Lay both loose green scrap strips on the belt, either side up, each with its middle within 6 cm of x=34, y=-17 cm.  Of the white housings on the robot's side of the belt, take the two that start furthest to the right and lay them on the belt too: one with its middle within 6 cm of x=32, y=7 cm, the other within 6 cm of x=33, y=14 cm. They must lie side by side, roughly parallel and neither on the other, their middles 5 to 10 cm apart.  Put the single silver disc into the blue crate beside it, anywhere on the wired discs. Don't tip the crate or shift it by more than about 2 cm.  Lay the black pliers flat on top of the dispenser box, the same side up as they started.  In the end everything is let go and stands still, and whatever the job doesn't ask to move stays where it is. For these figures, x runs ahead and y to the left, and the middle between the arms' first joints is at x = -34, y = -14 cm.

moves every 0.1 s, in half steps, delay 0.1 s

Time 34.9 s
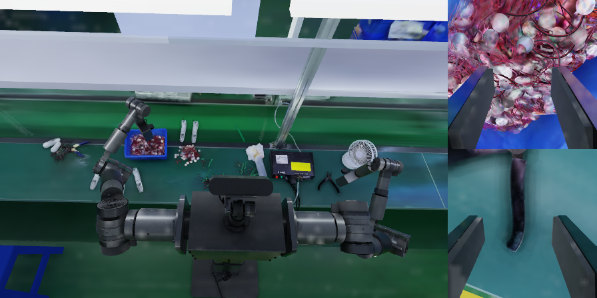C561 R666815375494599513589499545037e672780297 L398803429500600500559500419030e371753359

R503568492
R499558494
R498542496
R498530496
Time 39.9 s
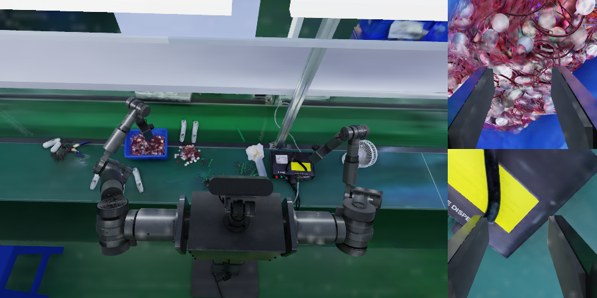C561 R627796399490599511577501564032e655776340 L398803429500600500559500419030e371753359

hold
hold
hold
hold
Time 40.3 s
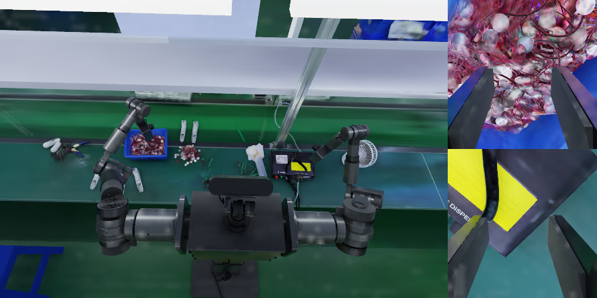C561 R627796399490599511577501564032e656776340 L398803429500600500559500419030e371753359

hold
hold
hold
hold
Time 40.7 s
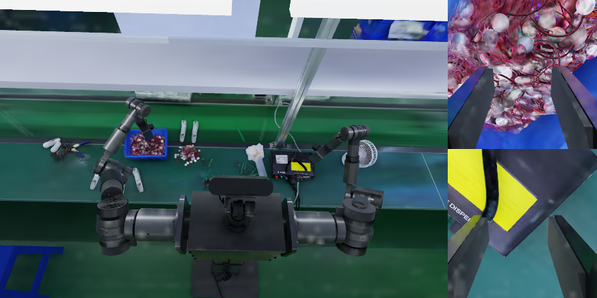C561 R627796399490599511577501564032e656776340 L398803429500600500559500419030e371753359

hold
hold
hold
hold
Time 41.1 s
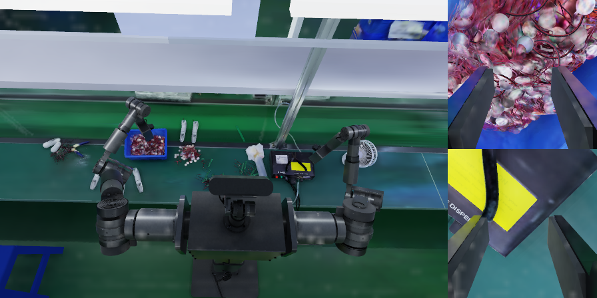C561 R627796399490599511577501564032e656776340 L398803429500600500559500419030e371753359

done
